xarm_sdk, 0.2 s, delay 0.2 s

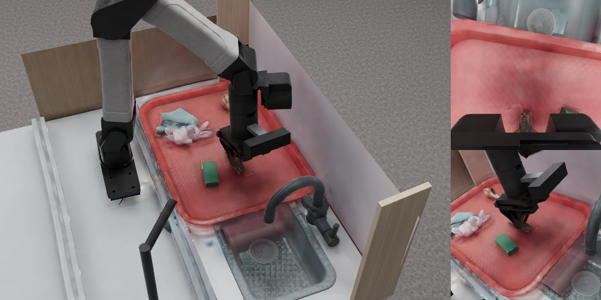R 248 -69 27, -1 -23 -97, -97 -23 6, 15. Camera -11 -872 904, 20 68 -71, 96 -28 0
arm.set_servo_cartesian([247.7, -69.2, 26.6, 176.4, -12.6, -76.2])
arm.set_gripper_position(169)

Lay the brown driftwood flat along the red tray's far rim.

arm.set_servo_cartesian([266.0, -74.8, 57.1, 180.9, -14.3, -77.9])
arm.set_gripper_position(0)
